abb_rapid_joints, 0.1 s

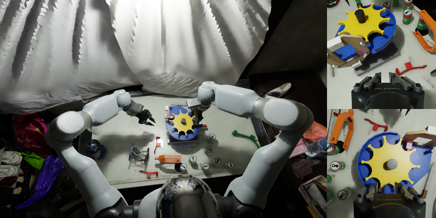R joints -115 -67 59 97 63 -16 -48, 469 -156 192, 1 13 -99, 98 19 3, 41. L joints 137 58 -66 -81 -57 -16 49, 488 72 129, -13 -54 -83, -89 43 -14, 19. Camera 14 46 1230, 46 -3 -89, -8 -100 0
T_ROB_R: MoveAbsJ [-114.8,-66.9,59.5,96.6,62.8,-15.5,-48.2], vmax, fine, tool0;
T_ROB_R: g_MoveTo 41.5;
T_ROB_L: MoveAbsJ [136.5,58.0,-66.1,-81.4,-57.3,-15.6,48.7], vmax, fine, tool0;
T_ROB_L: g_MoveTo 19.2;

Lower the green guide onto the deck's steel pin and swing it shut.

T_ROB_R: MoveAbsJ [-114.1,-63.4,58.3,99.0,57.2,-14.2,-48.3], vmax, fine, tool0;
T_ROB_R: g_MoveTo 43.7;
T_ROB_L: MoveAbsJ [135.5,57.7,-65.9,-83.0,-52.6,-17.7,48.7], vmax, fine, tool0;
T_ROB_L: g_MoveTo 20.0;
